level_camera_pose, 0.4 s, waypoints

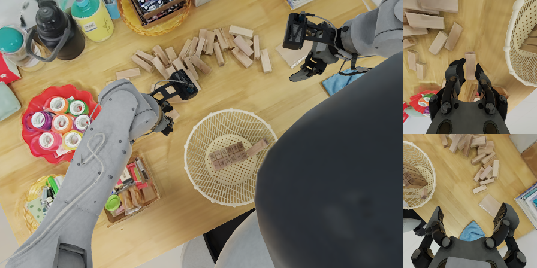R 220 775 338, -55 82 12, 21 0 98, 119. L -90 877 206, 21 97 16, 60 0 -80, 21. Camera 946, 0 98 19, 100 0 0
R555694334445582512521500598119 L478719302521597516560500420021

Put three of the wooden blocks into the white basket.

R555694335445582512521500598120 L486709292520597517558502418000
